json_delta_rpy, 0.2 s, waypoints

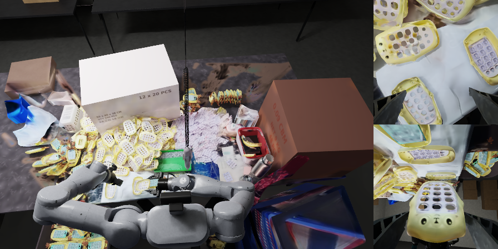R 270 188 123, 11 93 -34, -99 12 1, 64. L 308 384 91, 12 -10 -99, -48 -88 3, 77. Camera -126 -27 1407, 53 -3 -85, -5 -100 0

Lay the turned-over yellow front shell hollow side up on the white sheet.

{"right": {"rotation": {"roll": -0.1, "pitch": -0.1, "yaw": -0.1}, "grip": 0.69}, "left": {"position": {"x": -3.5, "y": -17.8, "z": 12.5}, "rotation": {"roll": -2.1, "pitch": -2.8, "yaw": -8.4}}}
